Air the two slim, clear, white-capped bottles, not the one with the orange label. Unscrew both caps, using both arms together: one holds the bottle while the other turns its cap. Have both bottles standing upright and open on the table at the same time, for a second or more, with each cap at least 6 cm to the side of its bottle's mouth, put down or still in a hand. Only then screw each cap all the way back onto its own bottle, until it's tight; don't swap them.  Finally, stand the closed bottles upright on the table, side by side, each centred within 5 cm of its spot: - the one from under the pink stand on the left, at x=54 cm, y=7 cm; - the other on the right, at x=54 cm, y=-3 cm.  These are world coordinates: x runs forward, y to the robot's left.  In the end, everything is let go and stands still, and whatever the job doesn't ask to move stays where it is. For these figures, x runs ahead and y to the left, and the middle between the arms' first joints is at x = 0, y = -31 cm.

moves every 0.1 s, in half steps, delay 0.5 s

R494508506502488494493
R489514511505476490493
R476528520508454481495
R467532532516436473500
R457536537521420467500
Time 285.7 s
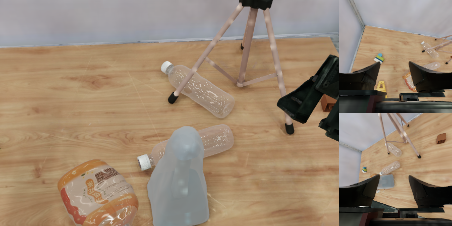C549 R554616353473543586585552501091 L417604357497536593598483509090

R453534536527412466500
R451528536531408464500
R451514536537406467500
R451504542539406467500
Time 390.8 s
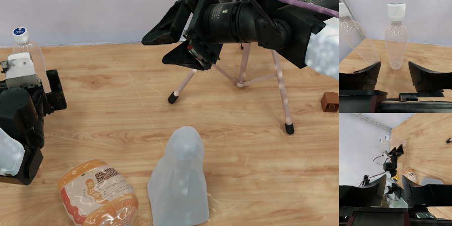C549 R493598371426544551557581513048 L422648401476502597597501524088

L503526492490498499500
L502512496
L502506498
hold
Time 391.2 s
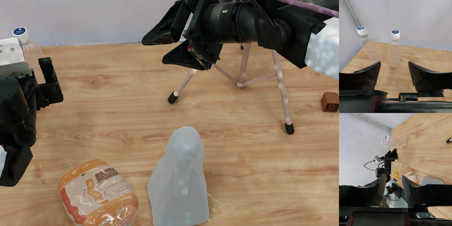C549 R493598371426544551557581513048 L425634391477504597597498523088

hold
hold
hold
hold
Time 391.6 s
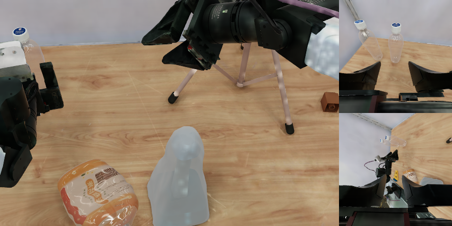C549 R493598371426544551557581513048 L424637390476510597597500524088

hold
hold
hold
hold
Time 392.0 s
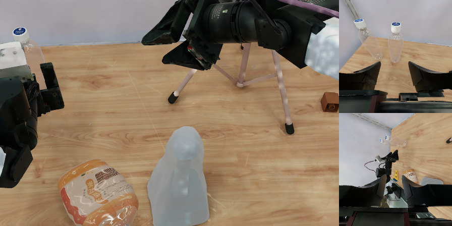C549 R493598371426544551557581513048 L425637390476510596597500525088

hold
hold
hold
hold
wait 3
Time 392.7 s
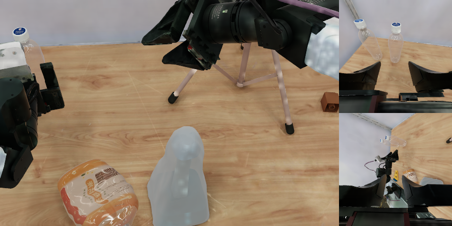C549 R493598371426544551557581513048 L425637390476509597597499525088

done
